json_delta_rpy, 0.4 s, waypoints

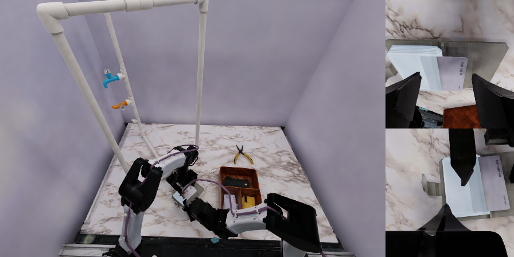R 199 99 35, 61 64 -48, 72 -69 -1, 0. L 282 96 25, -6 4 -100, 77 -63 -7, 68. Camera -85 68 834, 71 0 -71, 2 -100 1

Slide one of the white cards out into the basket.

{"right": {"position": {"x": -7.1, "y": -14.6, "z": -25.0}, "rotation": {"roll": -5.8, "pitch": 2.4, "yaw": 0.3}}, "left": {"position": {"x": 9.2, "y": -6.9, "z": 3.5}, "rotation": {"roll": -0.7, "pitch": -1.4, "yaw": 0.0}, "grip": 0.54}}
